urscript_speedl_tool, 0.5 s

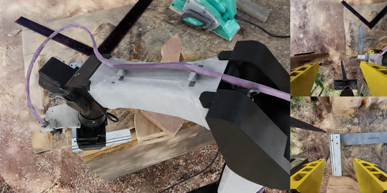R -131 524 193, -23 97 0, -16 -4 99, 64. L -359 287 141, -15 88 46, 95 1 30, 94. Camera 595, 1 87 48, 100 -1 0

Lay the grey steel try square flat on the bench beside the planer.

speedl(in_tool([-0.001, 0.000, 0.007, -0.01, 0.00, -0.01]), a=5) # right
rq_move(83) # right
speedl(in_tool([0.000, 0.000, 0.000, 0.00, 0.00, 0.00]), a=5) # left
rq_move(0) # left
